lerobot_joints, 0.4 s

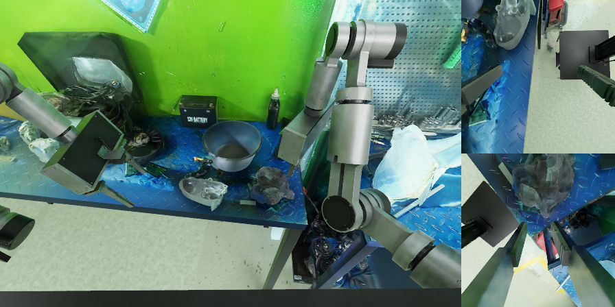R joints 166 -117 -75 -69 -33 140 -56, 509 -166 155, 1 1 -100, 79 -62 0, 28. L joints -136 -74 118 -118 -71 120 21, 462 229 147, -1 -43 -90, -100 3 -1, 92. Torso joints 649. Base. Head 0 46. Camera 142 -2 583, 70 0 -71, -1 -100 0
{"right_j1.pos": 165.9, "right_j2.pos": -117.0, "right_j3.pos": -75.0, "right_j4.pos": -69.2, "right_j5.pos": -33.4, "right_j6.pos": 139.9, "right_j7.pos": -56.2, "right_grip.pos": 31, "left_j1.pos": -135.8, "left_j2.pos": -74.2, "left_j3.pos": 118.1, "left_j4.pos": -118.4, "left_j5.pos": -70.9, "left_j6.pos": 119.6, "left_j7.pos": 21.0, "left_grip.pos": 100, "t1.pos": 649.5, "forward.pos": 0.0, "left.pos": 0.0, "turn_left.pos": 0.0, "pan.pos": 0.0, "tilt.pos": 45.7}

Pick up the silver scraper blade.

{"right_j1.pos": 165.9, "right_j2.pos": -117.0, "right_j3.pos": -75.0, "right_j4.pos": -69.2, "right_j5.pos": -33.4, "right_j6.pos": 139.9, "right_j7.pos": -56.2, "right_grip.pos": 30, "left_j1.pos": -135.8, "left_j2.pos": -74.2, "left_j3.pos": 118.1, "left_j4.pos": -118.4, "left_j5.pos": -70.9, "left_j6.pos": 119.6, "left_j7.pos": 21.0, "left_grip.pos": 100, "t1.pos": 649.5, "forward.pos": 20.2, "left.pos": 0.5, "turn_left.pos": 0.5, "pan.pos": 0.0, "tilt.pos": 45.7}
